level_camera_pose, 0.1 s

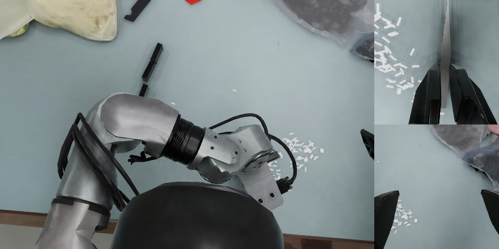R 305 520 95, -25 60 76, 95 1 31, 82. L 97 673 42, 5 99 -13, -90 -1 -43, 9. Camera 687, 0 98 18, 100 0 0
R576630274475560576595501531082 L524668261505599487410499457009

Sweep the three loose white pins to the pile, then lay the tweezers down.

L525668258498600501410499457007
